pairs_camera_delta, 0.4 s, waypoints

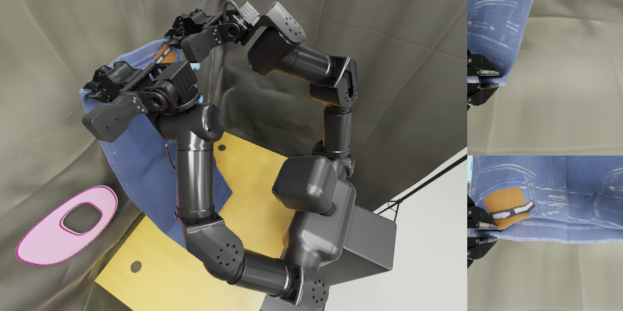R -168 -318 603, -86 -10 50, -30 -68 -67, 9. L -299 -143 478, -90 -10 42, -25 -67 -70, 9. Camera 1309, 0 -57 -82

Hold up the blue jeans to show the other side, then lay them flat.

R: position x=+6 y=-1 z=-16 rotation rx=+0.5 ry=-2.3 rz=-0.2 grip=-9 | L: position x=+5 y=+7 z=-15 rotation rx=-0.7 ry=-0.4 rz=-1.9 grip=-9
